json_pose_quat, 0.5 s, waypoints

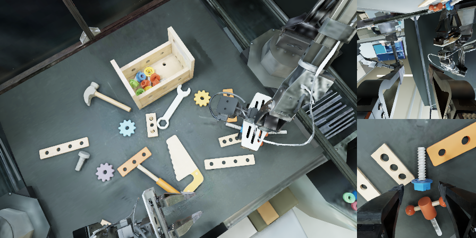R -116 -242 34, 8 7 -99, 59 -81 -1, 50. L -202 3 117, -22 -97 8, 96 -20 18, 40. Camera -120 -7 713, 20 -12 -97, -55 -84 -1
{"right": {"position": [-0.116, -0.242, 0.034], "rotation": [0.021, -0.950, -0.307, -0.048], "gripper": 0.050}, "left": {"position": [-0.202, 0.003, 0.117], "rotation": [0.508, 0.568, 0.373, -0.529], "gripper": 0.040}}

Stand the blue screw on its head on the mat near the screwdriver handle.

{"right": {"position": [-0.114, -0.242, 0.020], "rotation": [0.021, -0.950, -0.307, -0.050]}}
